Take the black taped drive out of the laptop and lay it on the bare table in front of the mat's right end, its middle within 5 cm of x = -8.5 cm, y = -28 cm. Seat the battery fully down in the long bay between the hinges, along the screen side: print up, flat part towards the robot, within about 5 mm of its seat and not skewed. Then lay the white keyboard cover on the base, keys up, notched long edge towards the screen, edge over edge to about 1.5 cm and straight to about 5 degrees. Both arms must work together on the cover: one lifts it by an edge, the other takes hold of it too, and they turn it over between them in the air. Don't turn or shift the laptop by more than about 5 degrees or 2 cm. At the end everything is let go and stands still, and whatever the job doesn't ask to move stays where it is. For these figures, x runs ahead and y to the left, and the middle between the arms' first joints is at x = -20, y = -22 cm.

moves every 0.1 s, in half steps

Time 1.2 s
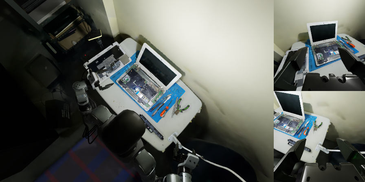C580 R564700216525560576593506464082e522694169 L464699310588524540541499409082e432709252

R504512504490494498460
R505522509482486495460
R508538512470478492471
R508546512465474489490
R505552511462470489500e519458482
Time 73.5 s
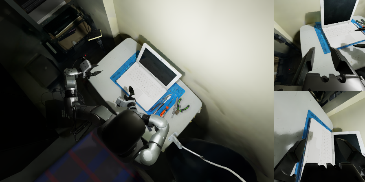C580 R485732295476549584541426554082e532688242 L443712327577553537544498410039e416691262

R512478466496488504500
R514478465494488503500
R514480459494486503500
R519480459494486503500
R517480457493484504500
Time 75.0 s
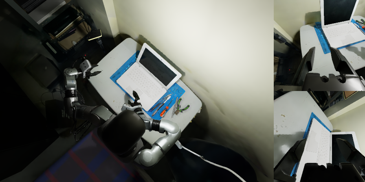C580 R491726286466550580535428560082e544681237 L443712327577553537544498410039e416691262

hold
hold
hold
hold
hold
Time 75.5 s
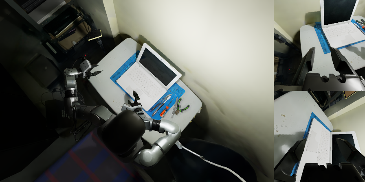C580 R491726286466550580535429560082e544681237 L443712327577553537544498410039e416691262

hold
hold
hold
hold
hold
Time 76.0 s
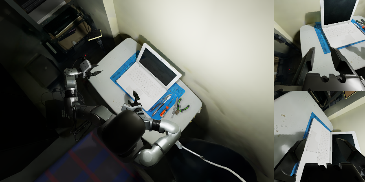C580 R491726286466550580535429560082e544681237 L443712327577553537544498410039e416691262

hold
hold
hold
hold
hold
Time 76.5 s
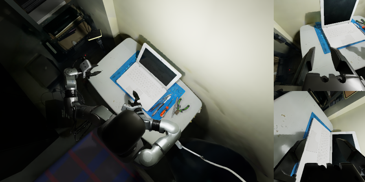C580 R491726286466550580535429560082e544681237 L443712327577553537544498410039e416691262

done
